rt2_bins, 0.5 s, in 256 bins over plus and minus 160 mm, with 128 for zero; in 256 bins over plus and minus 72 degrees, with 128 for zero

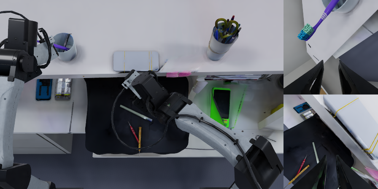R 346 -4 171, 56 26 -78, 70 -65 28, 25. L 376 358 323, 43 44 -79, -68 -42 -60, 39. Camera -2 10 1049, 36 -1 -93, 0 -100 1

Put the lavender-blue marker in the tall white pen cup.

0 122 165 75 122 144 143 188 128 128 128 128 128 128 151
